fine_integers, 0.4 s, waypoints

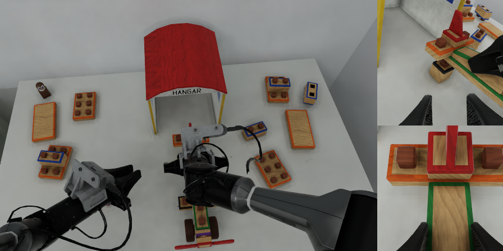R 332 -10 88, 58 -1 -81, 0 -100 1, 31. L 294 138 128, 58 -75 -33, -66 -67 35, 27. Camera 31 36 772, 50 -6 -86, -11 -99 0
33224,-1008,8808,29812,-25,9611,3128,29363,13822,12827,20437,-5570,11954,2706

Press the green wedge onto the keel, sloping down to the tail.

33293,-791,8878,29856,121,9784,0,29357,13812,12827,20437,-5570,11954,2826
